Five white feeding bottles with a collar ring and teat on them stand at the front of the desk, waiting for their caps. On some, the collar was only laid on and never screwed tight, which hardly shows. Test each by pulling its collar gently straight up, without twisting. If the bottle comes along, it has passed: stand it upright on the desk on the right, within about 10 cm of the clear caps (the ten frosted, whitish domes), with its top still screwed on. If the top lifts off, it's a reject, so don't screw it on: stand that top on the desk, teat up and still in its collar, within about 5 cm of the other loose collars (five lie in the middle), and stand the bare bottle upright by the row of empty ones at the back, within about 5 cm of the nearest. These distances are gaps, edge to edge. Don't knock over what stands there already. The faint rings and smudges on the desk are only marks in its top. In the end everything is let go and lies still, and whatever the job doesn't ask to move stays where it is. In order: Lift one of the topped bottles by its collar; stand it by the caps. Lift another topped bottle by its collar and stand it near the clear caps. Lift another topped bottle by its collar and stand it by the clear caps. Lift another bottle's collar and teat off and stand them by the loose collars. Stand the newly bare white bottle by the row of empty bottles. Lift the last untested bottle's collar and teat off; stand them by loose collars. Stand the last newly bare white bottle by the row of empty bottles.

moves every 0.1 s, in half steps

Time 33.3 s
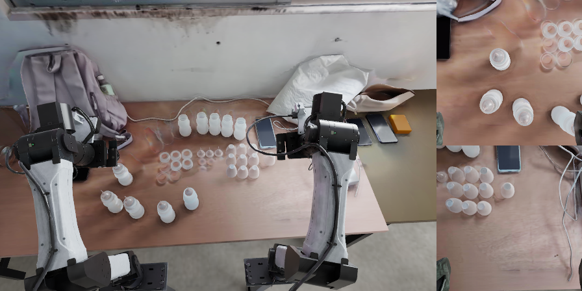C557 R553655347500588547600498503098 L414658345498588547600500506098

L514510497500506500495
L530520491500512500495
L551528486502518500492
L563528485506524500492
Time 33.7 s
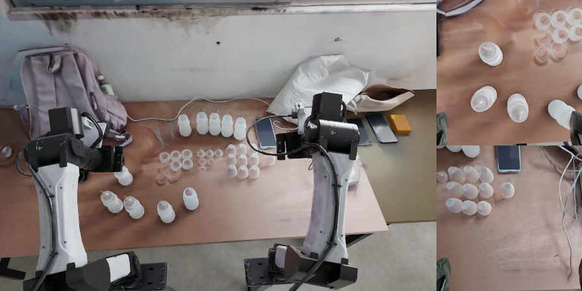C557 R553655347500588547600498503098 L419663343501590544600499499090

L569532483504526500492
L569534483502524500492
L569536483502522500492
L567536483502520500492
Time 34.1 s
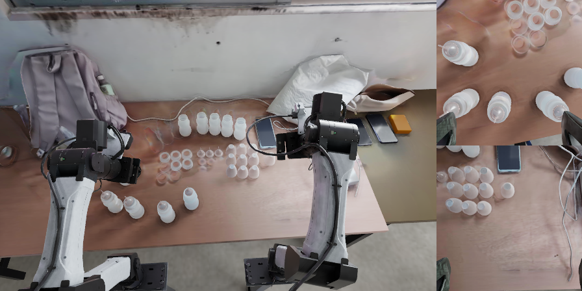C557 R553655347500588547600498503098 L432670340508590543598499482078

L567536483500518500492
L567536485500518500492
L567538485500518498495
L565538483500518498500
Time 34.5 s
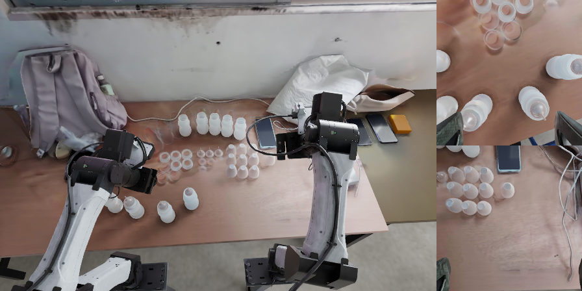C557 R553655347500588547600498503098 L444678336514591539595499468069

L565536483500518498500
L567536483502518500500
L565538485502518500500
L557534487502516498500
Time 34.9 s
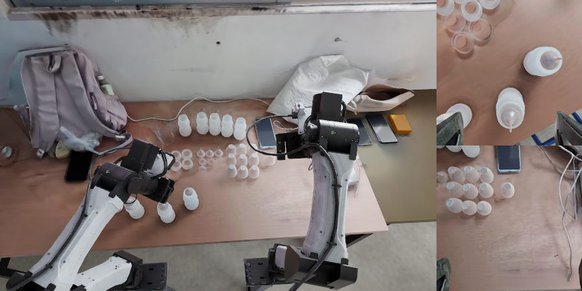C557 R553655347500588547600498503098 L455685333519591536589499455069

L540524492502512498500
L534520494502510498500
L530520495502510498500
L528520495502510498500
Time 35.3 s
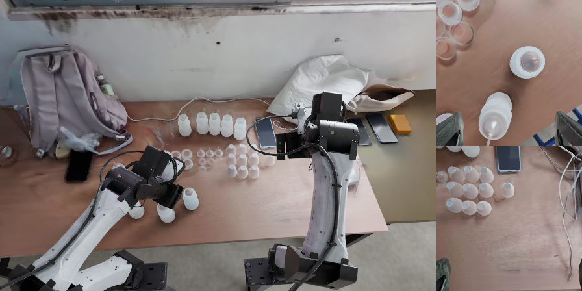C557 R553655347500588547600498503098 L461689331522591534586498449069

L524516497502508498500
L522514499502506498500
L520512499502506498500
L518512499
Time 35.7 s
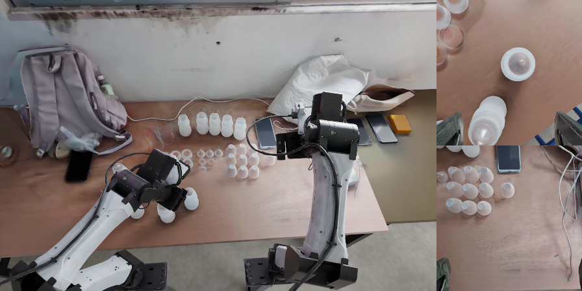C557 R553655347500588547600498503098 L464692330524591533583498445069

L518512499502504500500
L518512501500504500500
L514508503
L510504504
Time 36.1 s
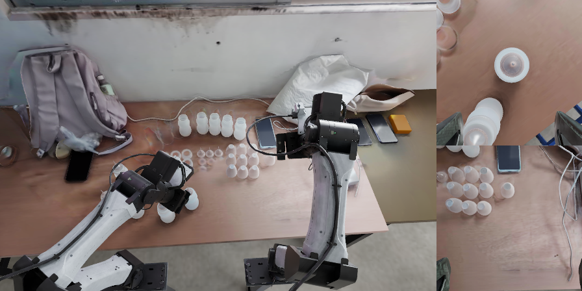C557 R553655347500588547600498503098 L465693329524592532582499443069

L508502502
L506500504
L506500504
L506500504
L504500502
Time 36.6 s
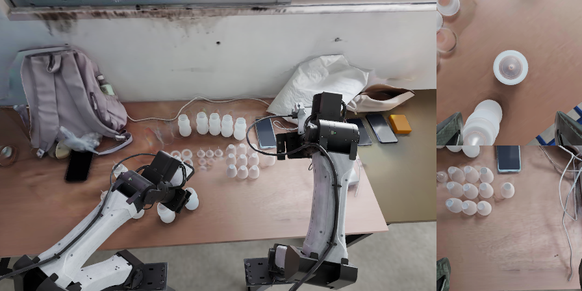C557 R553655347500588547600498503098 L466693330525591533582499443069

hold
hold
hold
L508516510
L515530519
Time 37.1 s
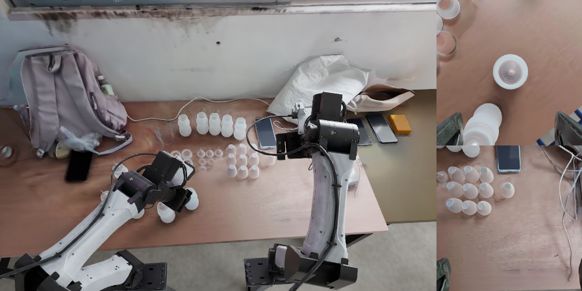C557 R553655347500588547600498503098 L467694331525591534582498443069

L517538521
L515536519
L515532519
L513532517
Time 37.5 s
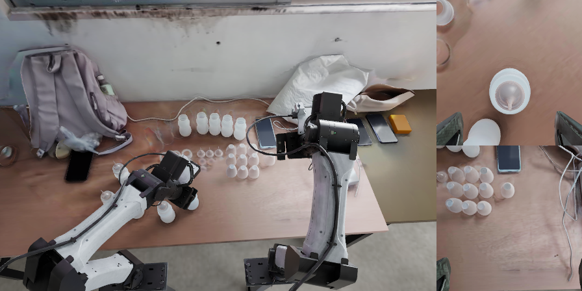C557 R553655347500588547600498503098 L470701335525591534582498443069

L513538519
L515542519
L509538512
L502532502
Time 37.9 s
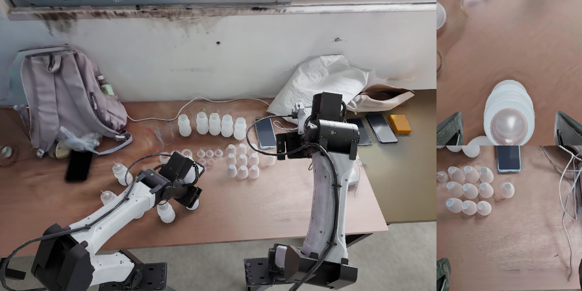C557 R553655347500588547600498503098 L473707338525591533582498443069

L498520498
L498516498
L500510500502500500495
L500506500500500500495
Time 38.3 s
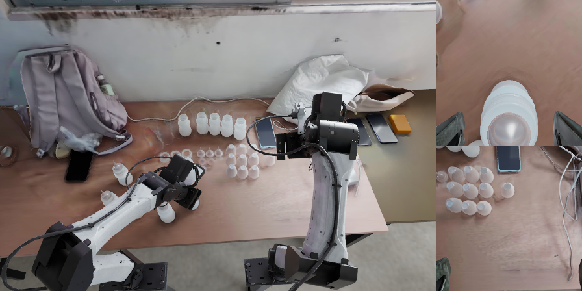C557 R553655347500588547600498503098 L473710338525591533582499443066

L500502500500500500492
L500498500500500500492
L500498500500500500492
L500498500500500500492
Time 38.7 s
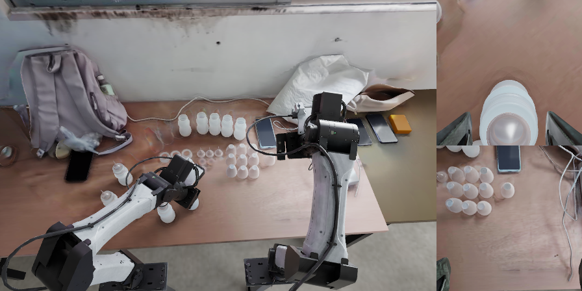C557 R553655347500588547600498503098 L473710338525591533582499443056

L500498500500500500492
L500498500500500500492
L500498500500500500492
L500498500500500500492
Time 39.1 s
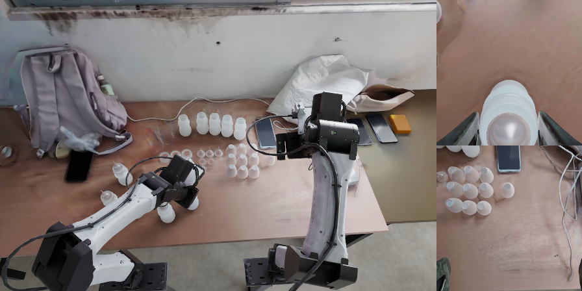C557 R553655347500588547600498503098 L473710338525591533582499443042

L500498500500500500492
L500498500500500500492
L500498500500500500492
L500498502500500500492
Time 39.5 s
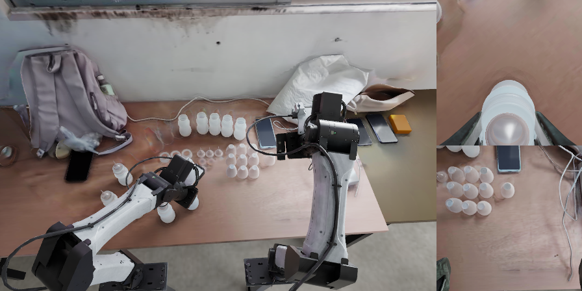C557 R553655347500588547600498503098 L473710338525591534582499443038

L500498500500500500495
L500498500500502500506
L502492504
L504484506
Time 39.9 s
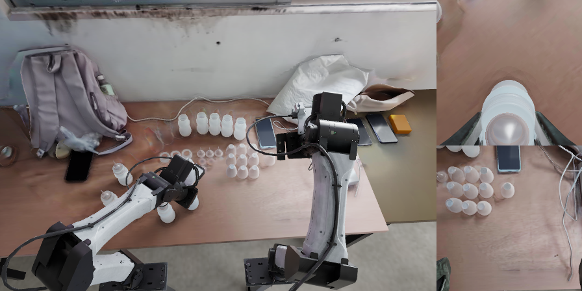C557 R553655347500588547600498503098 L473710338524591533582499443038

L506472508
L507458512
L511440519506500496500
L513428519506500496500
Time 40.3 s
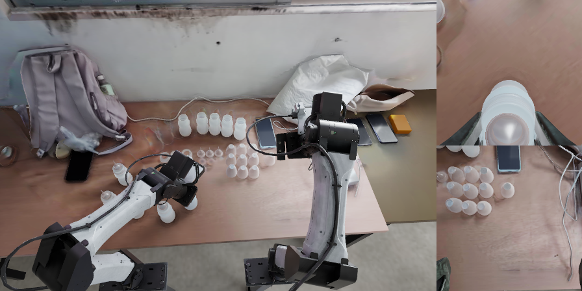C557 R553655347500588547600498503098 L472705337523592531582499443038

L524424535506500496500
L538426554506500494500
L532450546506500496500
L517472525
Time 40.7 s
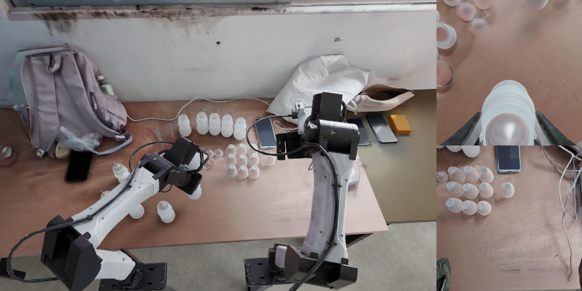C557 R553655347500588547600498503098 L476697343524592532582499443038

L506484510
L506484510
L506484510
L506486510
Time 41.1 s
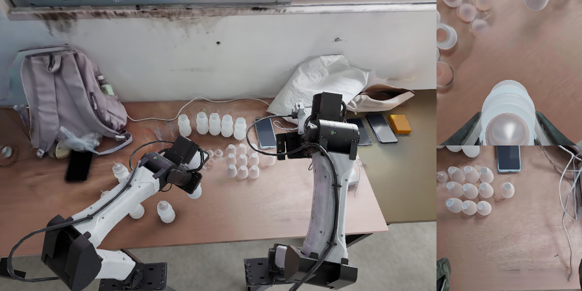C557 R553655347500588547600498503098 L477696343524591533582499443038

L504490508
L502494504
L502496502
hold
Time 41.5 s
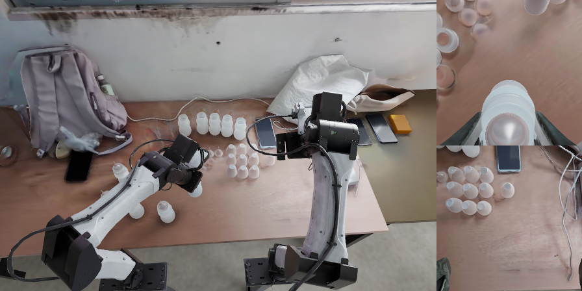C557 R553655347500588547600498503098 L477695344524591534582499443038

hold
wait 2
L516496503500506500500
L534492504500510500500
L556494505500516500500
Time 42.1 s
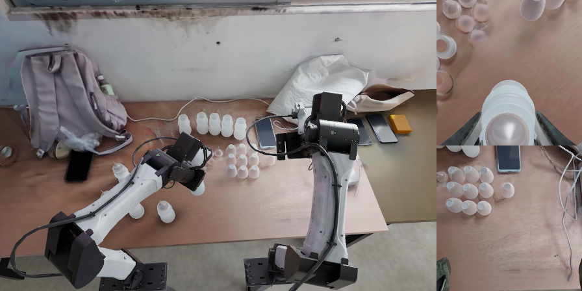C557 R553655347500588547600498503098 L481694345526591533581499441038

L568496503500520500500
L574502505500524500500
L578502506500528500500
L578504506500532500500
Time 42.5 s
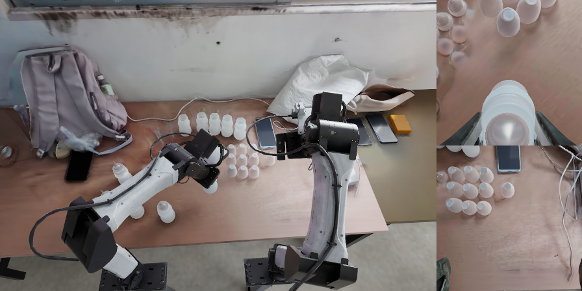C557 R553655347500588547600498503098 L492694347528591530574500432038

L582504506500534498500
L582506504500536498500
L584508502498538498500
L584510500498538498500
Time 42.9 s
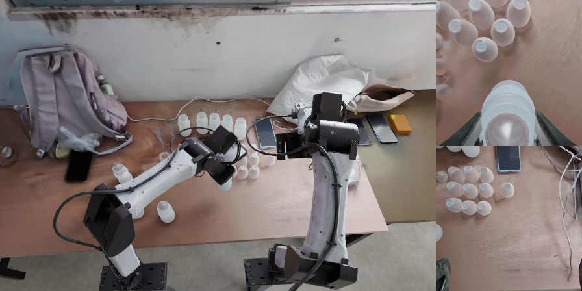C557 R553655347500588547600498503098 L506695349532591526562500422038

L582512500498538498500
L580516498498536498500
L580518498498536498500
L578524496496532500500
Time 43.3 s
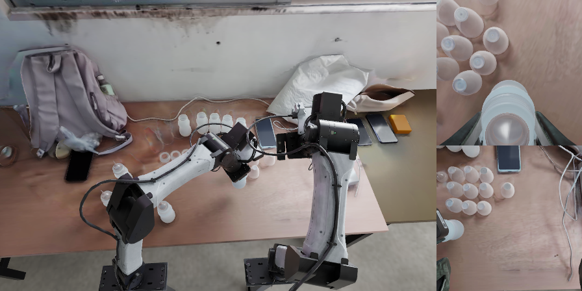C557 R553655347500588547600498503098 L519698351536591521549500413038

L570528495496528500500
L550524492496520498500
L536526492496516498500
L530526493498512498500
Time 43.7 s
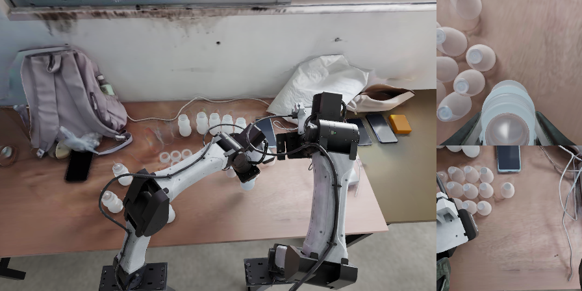C557 R553655347500588547600498503098 L526702351537591517542500409038

L530526495498510496500
L526524495498510496500
L518522495498508498500
L512520495498506498500
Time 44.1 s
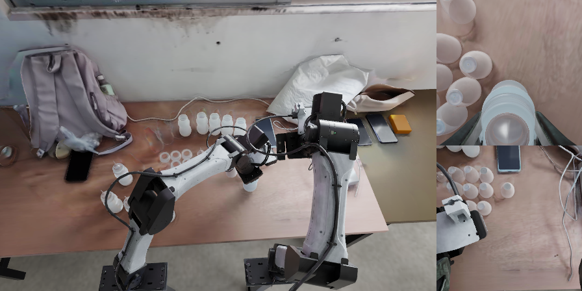C557 R553655347500588547600498503098 L528705351537591516540500408038

L510522494498506498500
L508526492498506498500
L504534490496506500500
L499538486494506502500
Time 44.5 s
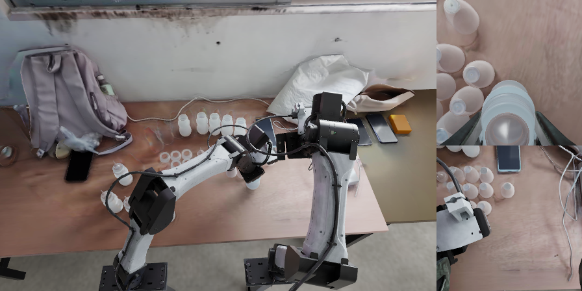C557 R553655347500588547600498503098 L530705352540590518540501408038

L495540482494506504500
L495536482494506504500
L495532484494506504500
L497528484494506504500
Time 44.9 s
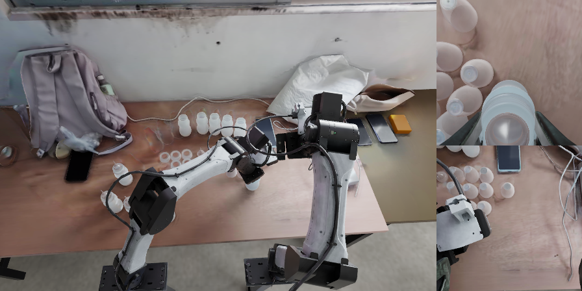C557 R553655347500588547600498503098 L530706352540590518540501408038

L497528484494506504500
L497522486494504502500
L498516490
L500508496
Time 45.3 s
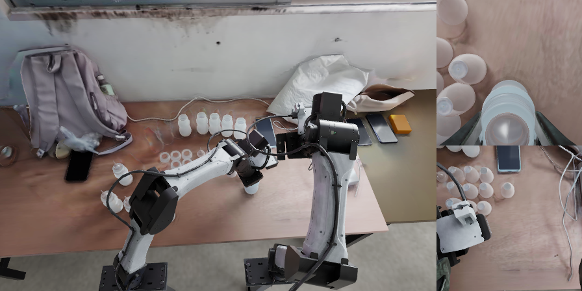C557 R553655347500588547600498503098 L529709350539591515538499408038

hold
hold
hold
hold
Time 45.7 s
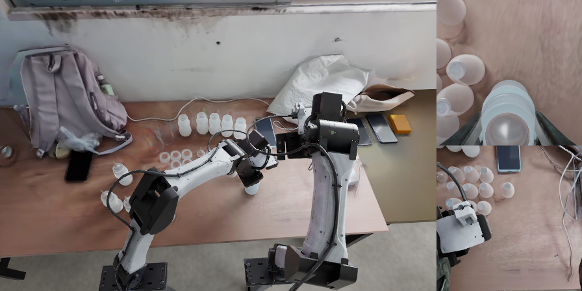C557 R553655347500588547600498503098 L530710350539591514538498407038

L498500502500500500531
L498500500500500502531
L496492500500500502517
L494482500
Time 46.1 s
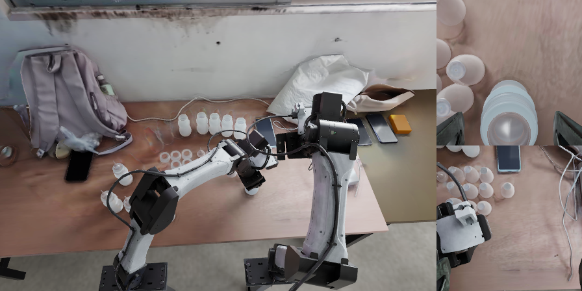C557 R553655347500588547600498503098 L529710350539591514538498407067

L484464495
L478444495
L462430490504496494500
L449414488508492490500
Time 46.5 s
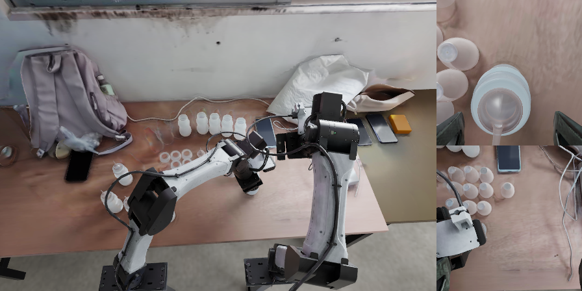C557 R553655347500588547600498503098 L526710347535593511537497407067

L431414481508490490500
L421428482506486492500
L415448482504482496500
L415458482504478496500
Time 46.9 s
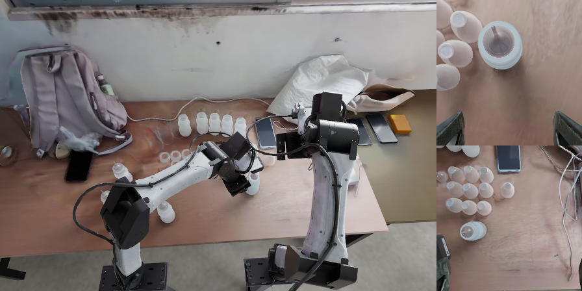C557 R553655347500588547600498503098 L514701341537592514540497408067

L415458482504476496500
L413456484506472496500
L413458486506470496500
L411464484506470498500
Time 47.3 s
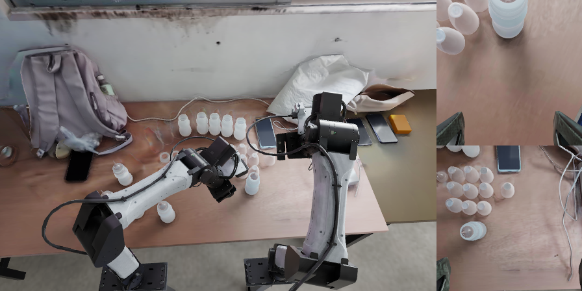C557 R553655347500588547600498503098 L502697336536591518548498412067

L409468484504468498500
L407472482504466500500
L407474480504466500500
L407474480504466500500
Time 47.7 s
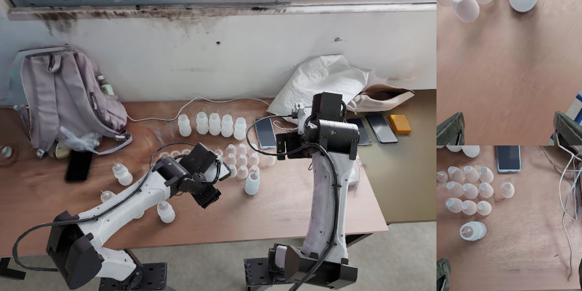C557 R553655347500588547600498503098 L489695332534591522558498419067

L405478480504464500500
L407480480504464498500
L407482480502464500500
L407484478502464500500
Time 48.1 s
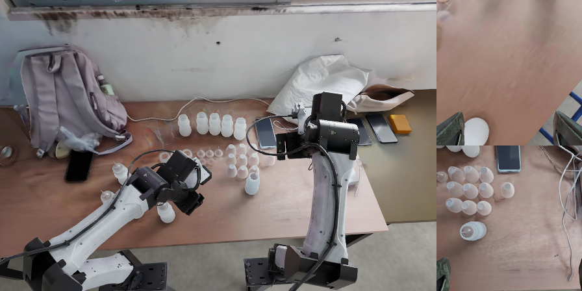C557 R553655347500588547600498503098 L476692327531591527569498428067

L407488478504464500500
L407490476504462500500
L409494476504462500500
L417496480504466500500
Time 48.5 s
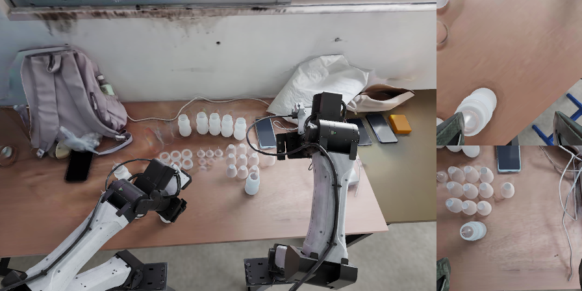C557 R553655347500588547600498503098 L463692322527591532579497439067

L435498485502472502500
L445502487502474502500
L451506488502476502500
L451506488502476502500
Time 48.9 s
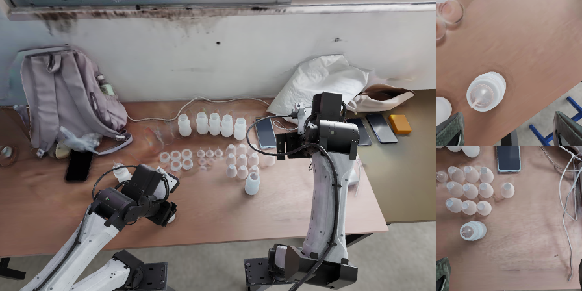C557 R553655347500588547600498503098 L456692320524591534584497446067

L456504490502480502500
L462502492502482502500
L466502492502484502500
L468502491502484502500
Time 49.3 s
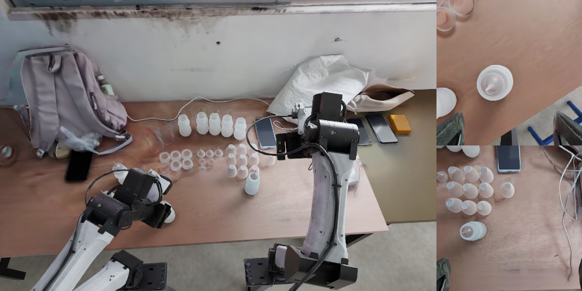C557 R553655347500588547600498503098 L452693319523590537588497452067

L468504491500484502500
L468502491500484502500
L472502493502486502500
L478500495502488502500
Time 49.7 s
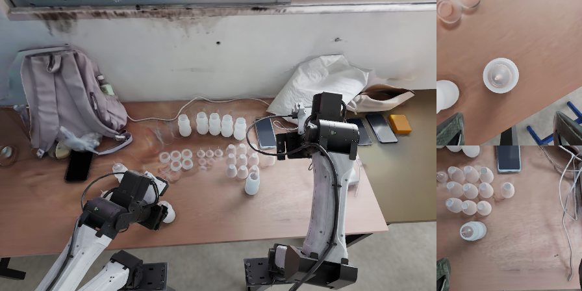C557 R553655347500588547600498503098 L450693318521590537589497455067

L482498497502490502500
L484498497502490504500
L484498497502492502500
L484498497500492502500
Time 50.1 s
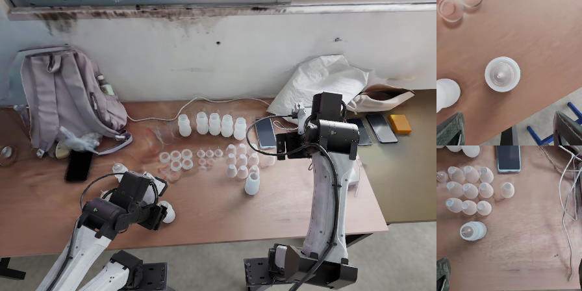C557 R553655347500588547600498503098 L449693318521590538590498456067

L488498497500494502500
L492498500
L496498500
hold
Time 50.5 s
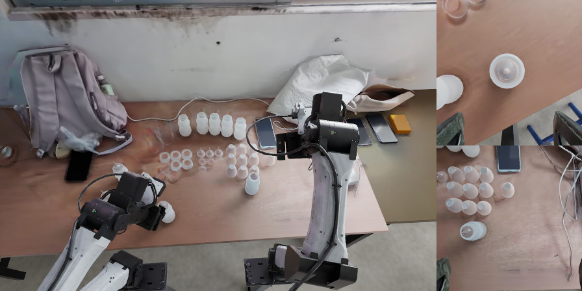C557 R553655347500588547600498503098 L448694318519591538591499458067

hold
hold
hold
L505514512
L509528522
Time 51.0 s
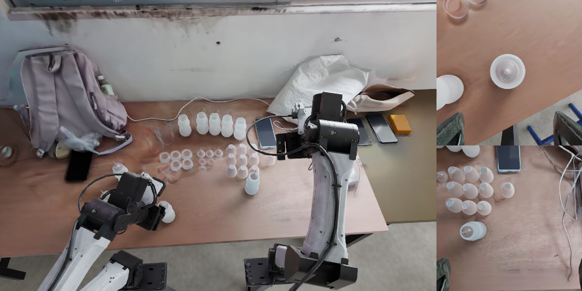C557 R553655347500588547600498503098 L448694318519590538591499459067

L514548537
L516562541498500502500
L514562537
L513558529
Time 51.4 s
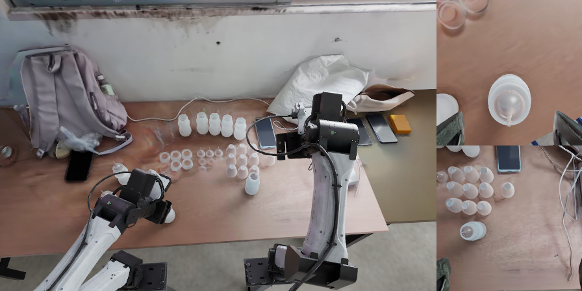C557 R553655347500588547600498503098 L450703325519590540591499459067

L507544516
L502536506
L500526502
L502522504
